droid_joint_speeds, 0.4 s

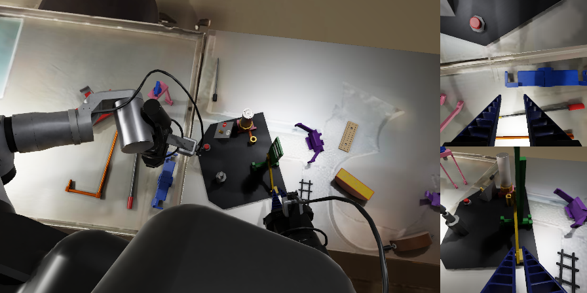R joints 18 -31 29 -110 -29 16 -108, 288 -110 80, 69 49 -53, 57 -82 -2, 13. L joints -34 58 -57 -104 54 65 119, 285 220 57, 2 -13 -99, -99 -13 0, 37. Camera 140 -1 973, 23 9 -97, 35 -94 0

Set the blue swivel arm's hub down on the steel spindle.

[0.00, 0.00, 0.00, 0.00, 0.00, 0.00, 0.00, 0.87, 0.03, -0.15, -0.06, 0.25, -0.07, -0.14, 0.08, 0.65]
